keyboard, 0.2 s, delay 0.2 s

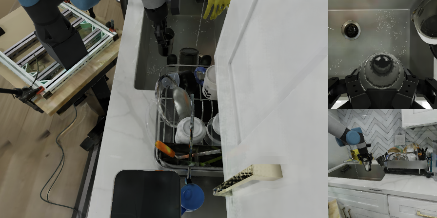R 0 598 610, 20 98 0, -6 1 -100, 64. Camera 951, 0 89 46, 100 1 0

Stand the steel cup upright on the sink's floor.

> d32 f36 w17 x40
